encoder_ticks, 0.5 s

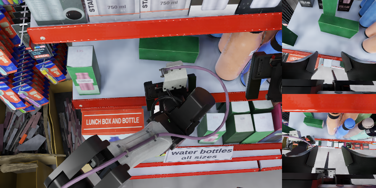R joints -16 58 74 -52 -14 -9, 274 -273 296, 83 1 -56, 0 -100 -1, 87. L joints -55 110 65 4 -52 -36, 358 -78 80, 91 6 -40, 8 -100 3, 86. Camera 18 32 884, 38 -4 -93, -11 -99 0
1869,2709,2894,1460,1893,1946,87,1417,3304,2789,2099,1454,1639,86

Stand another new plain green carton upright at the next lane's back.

1869,2709,2894,1460,1893,1946,87,1505,3377,3002,1977,1518,1713,87
